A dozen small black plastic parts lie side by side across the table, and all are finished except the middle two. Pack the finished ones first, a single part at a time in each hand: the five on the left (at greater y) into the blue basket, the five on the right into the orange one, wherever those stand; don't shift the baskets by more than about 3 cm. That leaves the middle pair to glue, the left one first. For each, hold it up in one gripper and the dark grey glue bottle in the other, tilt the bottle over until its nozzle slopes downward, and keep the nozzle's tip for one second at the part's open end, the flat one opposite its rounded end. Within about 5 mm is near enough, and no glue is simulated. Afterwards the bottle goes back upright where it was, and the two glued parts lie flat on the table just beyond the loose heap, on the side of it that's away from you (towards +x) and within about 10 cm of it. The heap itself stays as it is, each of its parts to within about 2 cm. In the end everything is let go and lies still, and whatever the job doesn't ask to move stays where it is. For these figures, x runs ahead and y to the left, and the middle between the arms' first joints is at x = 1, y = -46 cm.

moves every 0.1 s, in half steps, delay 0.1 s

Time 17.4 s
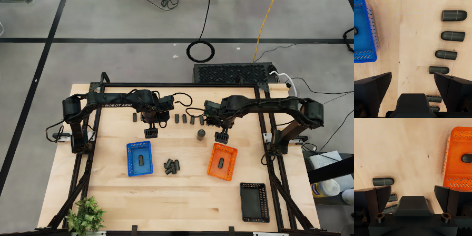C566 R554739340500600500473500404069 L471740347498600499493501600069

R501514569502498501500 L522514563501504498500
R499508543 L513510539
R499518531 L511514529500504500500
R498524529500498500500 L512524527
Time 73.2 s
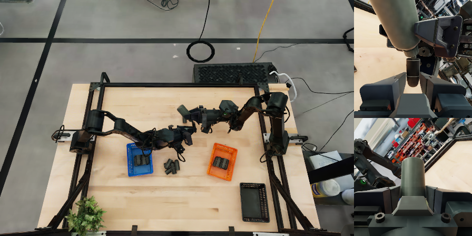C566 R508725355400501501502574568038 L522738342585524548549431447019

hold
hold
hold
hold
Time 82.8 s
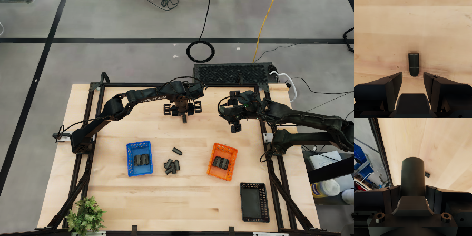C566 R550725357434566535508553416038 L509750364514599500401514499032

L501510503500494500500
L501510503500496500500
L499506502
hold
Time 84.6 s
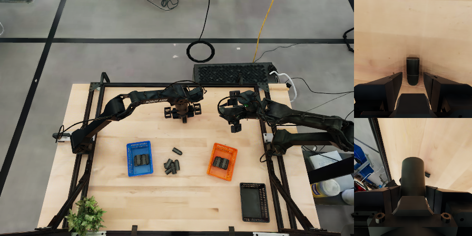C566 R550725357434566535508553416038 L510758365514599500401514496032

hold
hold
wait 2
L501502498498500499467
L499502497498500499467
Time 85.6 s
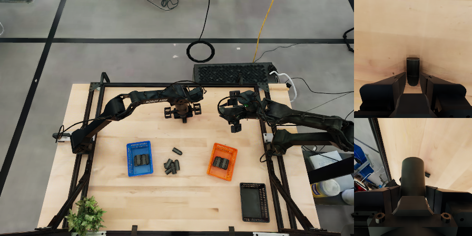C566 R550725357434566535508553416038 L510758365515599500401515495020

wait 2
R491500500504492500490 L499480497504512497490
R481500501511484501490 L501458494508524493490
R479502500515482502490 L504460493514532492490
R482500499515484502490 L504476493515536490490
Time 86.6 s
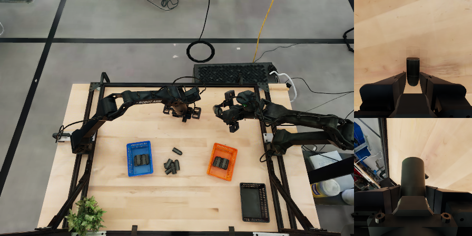C566 R545724358427560532521564426038 L511751363525597506408522532020

R487500499513486501490 L504492493520536493490
R485500498515484502490 L503490495520536493490
R484500500514484503490 L504490493520534493490
R484500500514486503490 L504490493520534493490
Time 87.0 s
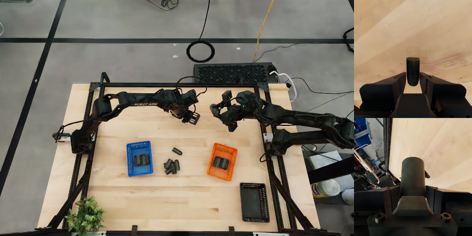C566 R542724358423556529527571435038 L512750361532594510421521557020

R484500500515486502490 L505490491522534494490
R485500498517486503490 L504492493524534495490
R485498498517486503490 L504492493524534495490
R486498501517488503490 L504492493524534495490
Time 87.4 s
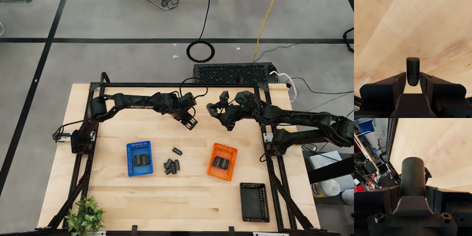C566 R539724358419552527532578446038 L513748359539591515438514577020

R486498501517488503490 L505494491525532496490
R484498500517486503490 L504494493525530496490
R484500500517486503490 L505492491527532497490
R485500498516488504490 L505492491527532497490
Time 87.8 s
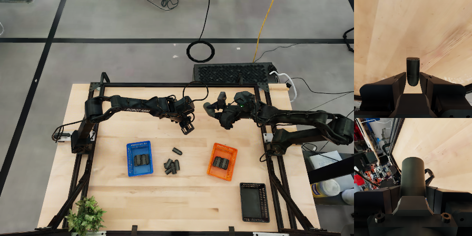C566 R536724358415547525535584458038 L514747357546587519458502591020

R487498499516488504490 L505492491527530497490
R486498501517488503490 L504492493527530497490
R484500500517488503490 L503494490529530498490
R484500500519490504490 L504492493530528499490
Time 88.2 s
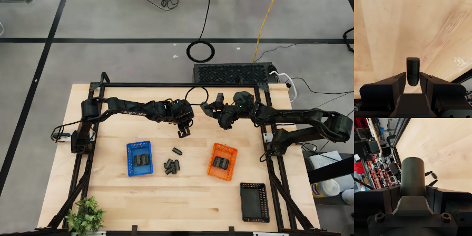C566 R533724358412542522536589471038 L515746356552582523479486597020

R485500498516490504490 L502494492530528499490
R486498501516488504490 L504492493530528499490
R486498501519488504490 L504494493532528500490
R485498498519490504490 L504494493532526500490
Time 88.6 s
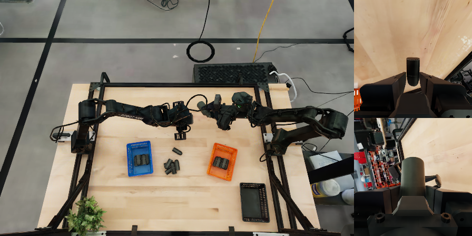C566 R529724359409537519535592484038 L516745354559576528499467594020

R485498498518490505490 L505492491532524500490
R486498501518490505490 L505492491531524501490
R486500501519490504490 L505492491533524502490
R485498498519490504490 L503492490534524501490
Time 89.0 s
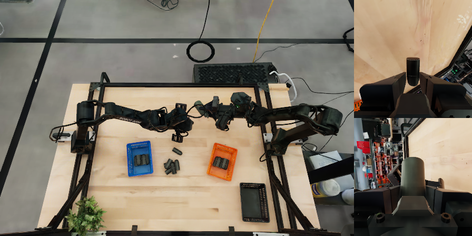C566 R526723359407532517532595498038 L517744352564570532515447584020

R484496500519492506490 L502494492534524501490
R486498501519492506490 L504492493534524501490
R486498501518492505490 L505492491535522503490
R487498499518490505490 L503494490535520503490
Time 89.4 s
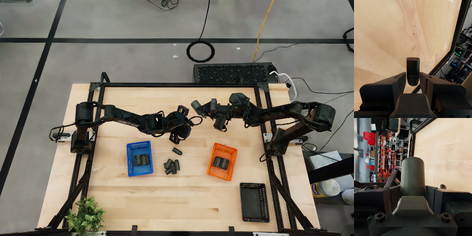C566 R523723359405527515529595512038 L518743350569563536530430565020

R484498500521490507490 L502492492536518502490
R482498499524492506490 L502492492537520503490
R481498501524492506490 L504494493537518504490
R482498499523490508490 L505494491537518504490
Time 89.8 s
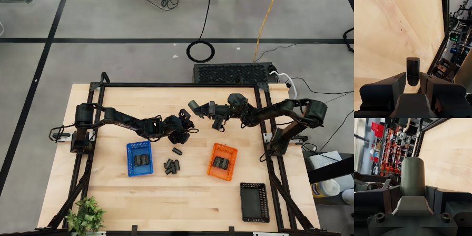C566 R520723359403521512524593527038 L519741348574555540539418541020

R484496500521492507490 L503496490537516504490
R484496500519494506490 L503496490538516505490
R486498501519494506490 L502496492538516505490
R486498501519494506490 L502494492538516505490
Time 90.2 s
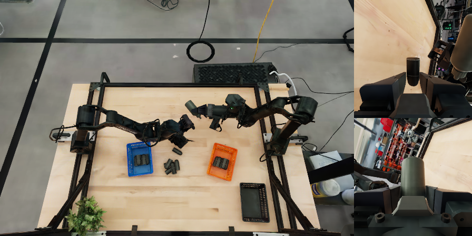C566 R516722359402516509518590540038 L519740346577547543545412514020

R486496501519494506490 L503494490539514504490
R485498498521494507490 L503496490538512505490
R485498498520494509490 L502496492538512505490
R484496500520494509490 L504494493538510505490
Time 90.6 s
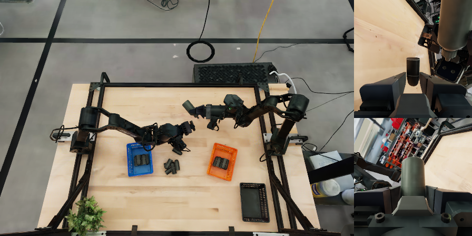C566 R513722359401510506512584552038 L520739344581538545548414486020

R484496500518494508490 L502496492540510506490
R484498500519496506490 L503494490540510506490
R484498500515498506490 L501496494531506506490
R486498501510498503490 L503496495520504504490
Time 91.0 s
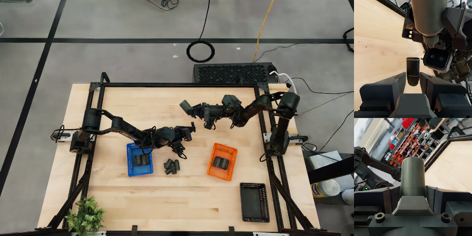C566 R510721359400504503505578563038 L521738342583529547549423460020

R488498500505498503490 L502498497512502502490
R488496500505498503490 L501496498511502501490
R489500499505500503490 L502498497511502501490
R491498500506500501490 L502498497512502502490
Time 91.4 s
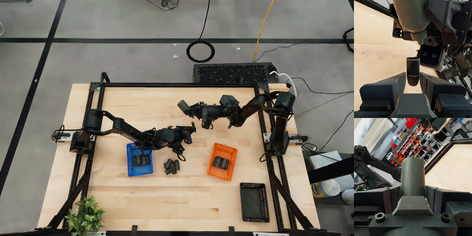C566 R508721359400502502503575566038 L521738342584526548550428452020

R491500500504498500490 L501498498511502501490
R494498499
hold
hold
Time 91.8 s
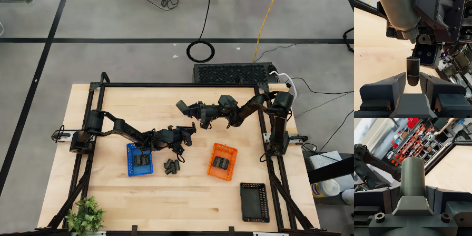C566 R506721359400502501502573568038 L521737341584524548549431447020

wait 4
R503506495
R504512489
R504514489
R502508492
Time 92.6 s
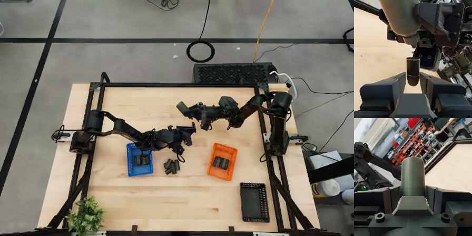C566 R507723357400502501502573568038 L521738341584524548550431447020

R503506495
R502506497
R501506494
R500506491
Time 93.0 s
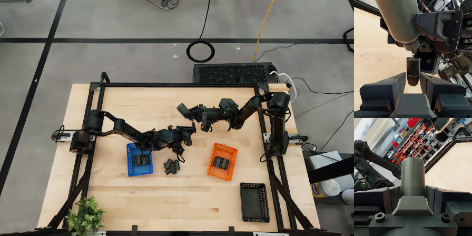C566 R507724356400502501502573568038 L521738341584524548550431447020

R502508492
R501506494
R499504497
hold
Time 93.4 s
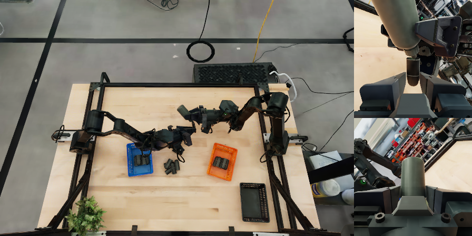C566 R508725355400502501502573568038 L521738341584524548550431447020

hold
hold
hold
hold
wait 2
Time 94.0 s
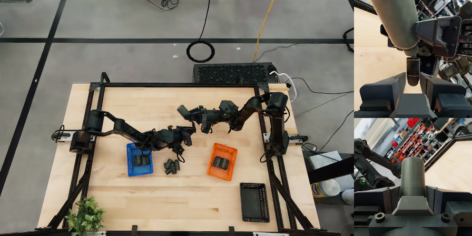C566 R508725355400502501502573568038 L521738341584524548550431447020

hold
hold
hold
hold
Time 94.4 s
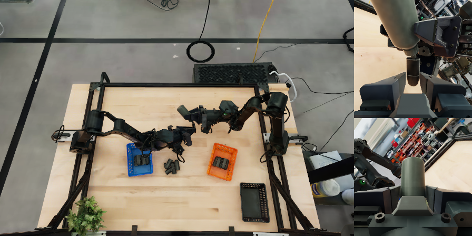C566 R508725355400502501502573568038 L521738341584524548550431447020

hold
hold
hold
hold
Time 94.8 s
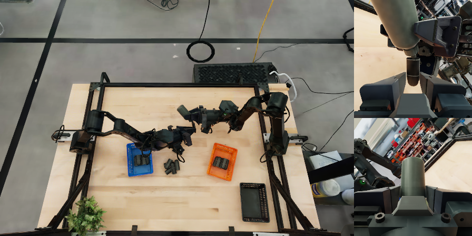C566 R508725355400502501502573568038 L521738341584524548550431447020

R499488511497500501490 L487506490489498503490
R497476521496500500490 L474512481480496507490
R508478514480502496490 L473514478472494510490
R518488496466504490490 L479512484469494510490
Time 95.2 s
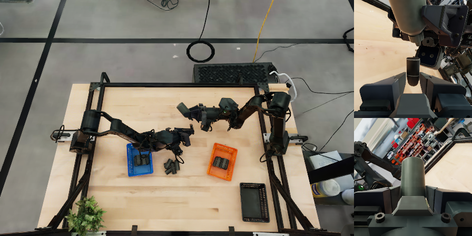C566 R507723357400502502503575566038 L518739339583530547553428454020

R519498486460504489490 L483510489471494511490
R516502488460506489490 L485508490474494510490
R515504490459506491490 L486508488475492509490
R514504487459506491490 L484508487475492509490
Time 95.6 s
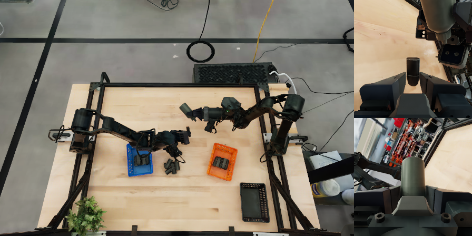C566 R511722355401510504511589544038 L514741337577545545560425472020

R512506486459508491490 L485508490474490510490
R514506487459510491490 L484508487474492510490
R514506487459510491490 L483510489475490511490
R514506487461510492490 L484508487476490510490
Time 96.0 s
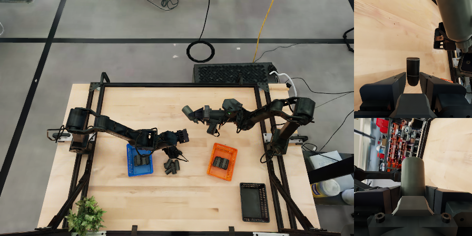C566 R514724352402518507519597517038 L511742334570558541567426490020

R514506487461512492490 L483508489475488511490
R516506488461512492490 L483508489475488511490
R514506487461512492490 L485508490477488512490
R514506487461514492490 L483510489477488512490
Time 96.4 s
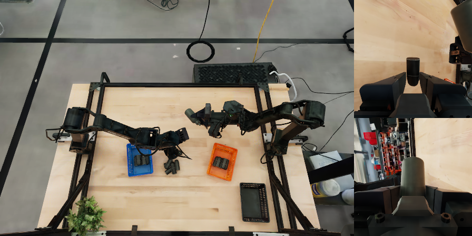C566 R517725349404526509525596489038 L508743332562569537572431508020

R515506485460514494490 L482508488475486511490
R516510488460516494490 L482508488474484513490
R514510487460516494490 L482508488476482514490
R513508489462516495490 L483510486476482514490
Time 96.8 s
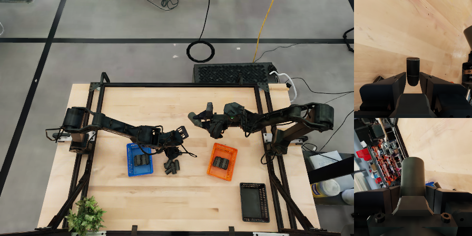C566 R520727346407534511527588462038 L504744329552579531575440526020

R514510492463518493490 L480512487476482514490
R513510489464518494490 L481510485478484515490
R511512488463520496490 L483508486480484516490
R512512491463520496490 L484508487480482516490
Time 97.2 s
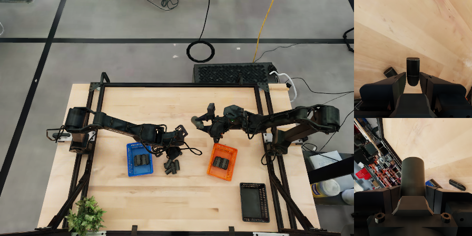C566 R523729343410541514524574438038 L501746327541588524576453544020

R512512491463522496490 L483508489481482514490
R512514491464522494490 L484508487482482513490
R509514491465522497490 L482510488482482515490
R508516493465522497490 L483508489484482516490
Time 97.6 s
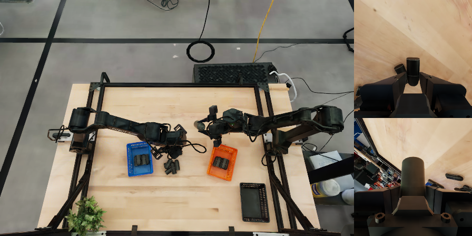C566 R525732340414548517515556419038 L497747324529594517573467559020

R508518493465524497490 L483510490484482516490
R507516495465526497490 L484510487484482516490
R505518496467526498490 L483510489486482517490
R505518496467524498490 L484508487486482517490
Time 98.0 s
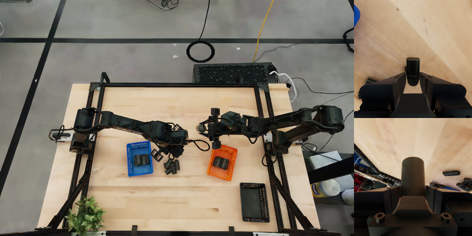C566 R527735339419555520501535407038 L494748322516598510567481572020

R504518497468524496490 L483510489486480517490
R504520497468526496490 L483512489486480517490
R504522497470528497490 L478522486489482517490
R504522497469528499490 L476530482490484517490
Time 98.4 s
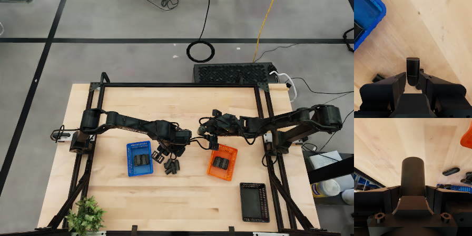C566 R527739337424561522484515402038 L491750320504600503558495581020

R501514498480518498490 L483522489494490510490
R500518500491510500490 L493516496498496503490
R499524502496506500490 L499514497
R502528501496506500490 L498516499
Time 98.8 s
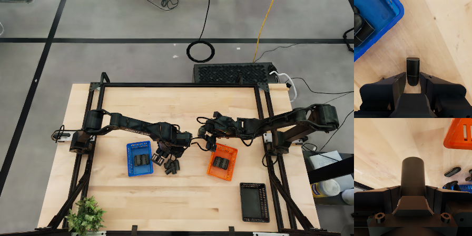C566 R528742337427565523473504404038 L488754318498600500553501585020

R500522500496504500490 L498514499
R501518503 L498512499
R501514503497502501490 L498510499
R502512501 L498508499
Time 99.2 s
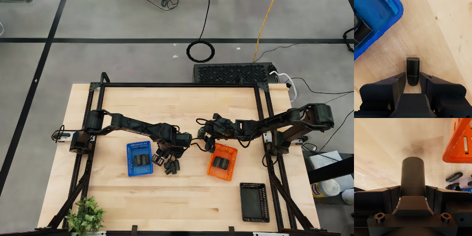C566 R528746337428565524471502404038 L488756318498600500553501585020

R500510500498504499490 L498508499
R500510500 L498508499
R500510500497502501490 L497508501
R500508500 L500504500
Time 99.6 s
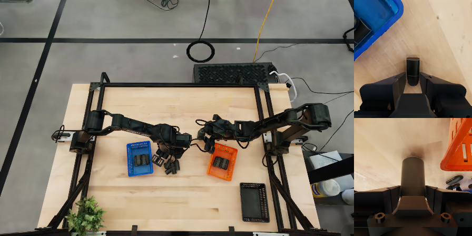C566 R528748337429566524469501405038 L488758318498600500553501585020

R502506501 L498506499
hold
hold
hold
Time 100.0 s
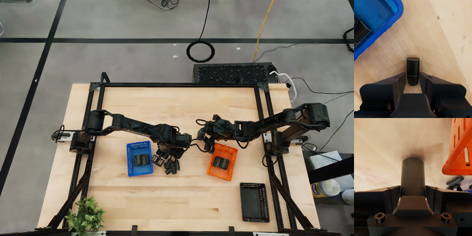C566 R528749337428565524469500405038 L488758318498600500553501585020

hold
R500500500498502499533 L497502501499500502515
R500500500500502500533 L500500500499500502515
R498498499500500500529 L500500500500500500512
R500498500500500500509
hold
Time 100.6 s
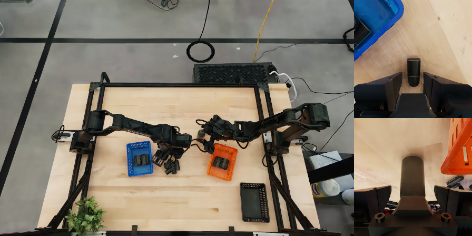C566 R528749337429566524468500405069 L488759318497600500553502585032

hold
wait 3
R514474496 L501476503
R525450491 L499452506
R529442489 L502436533
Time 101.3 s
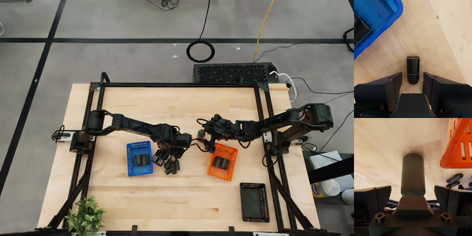C566 R529746336428566524468500405069 L488756318498600500553501585032

R528446490 L501434560
R529442493 L501446569
R530436491 L500456562
R531436490 L503462561
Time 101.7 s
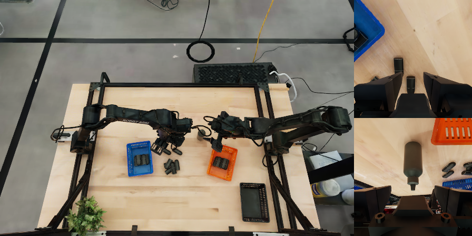C566 R535734335428566524468500405069 L488744329498600499552502585032

R531436490 L502460563
R517460494 L499478538
R505488498 L499494511
R500500500
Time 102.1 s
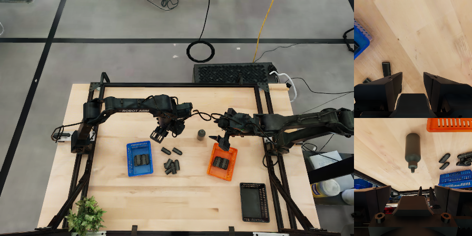C566 R539724333428566524469500405069 L488738338498600499553502585032

hold
hold
hold
hold
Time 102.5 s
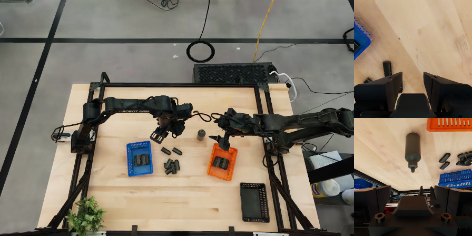C566 R539724333428566524468500405069 L488738338498600499553502585032

hold
hold
hold
hold
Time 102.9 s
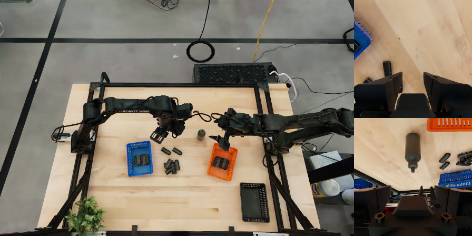C566 R539724333428566524468500405069 L488738338498600499553502585032

hold
hold
hold
hold
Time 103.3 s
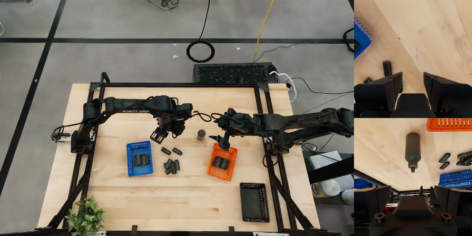C566 R539724333428566524468500405069 L488738338498600499553502585032

hold
hold
hold
hold
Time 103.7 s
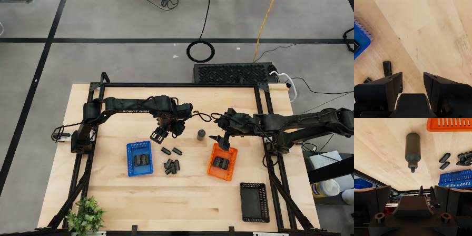C566 R539724333428566524468500405069 L488738338498600499553502585032

done
